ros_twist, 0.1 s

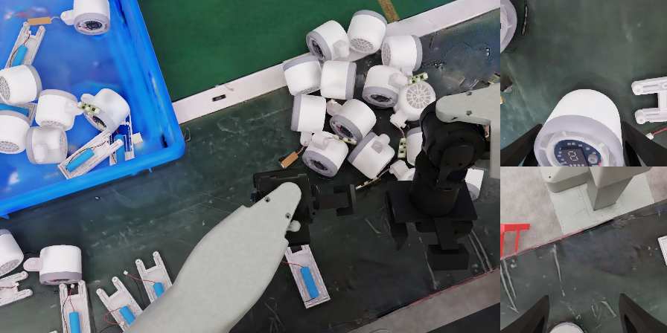R 270 -193 116, -39 13 -91, 34 94 -1, 57. L 397 -40 37, 18 -8 -98, -95 25 -19, 64. Camera 179 96 1010, 30 -12 -95, -37 -93 0

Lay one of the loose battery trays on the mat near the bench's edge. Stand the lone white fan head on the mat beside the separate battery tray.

right_twist: {linear: {x: 0.000, y: 0.000, z: 0.000}, angular: {x: 0.00, y: 0.00, z: 0.00}}
right_gripper: {position: 0.058}
left_twist: {linear: {x: -0.011, y: -0.003, z: -0.008}, angular: {x: 0.02, y: 0.05, z: -0.10}}
left_gripper: {position: 0.090}
